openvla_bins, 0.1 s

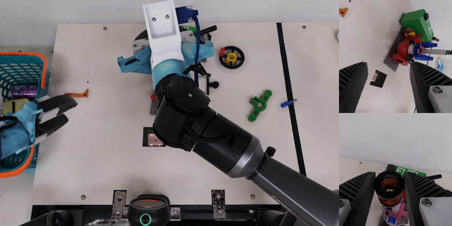R -17 -160 480, -14 -67 73, 98 -19 1, 36. L -230 -3 525, 49 -40 78, 57 -53 -63, 57. Camera 709, -1 -28 -96

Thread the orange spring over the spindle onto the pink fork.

129 128 129 128 128 129 0 128 128 128 128 128 128 158
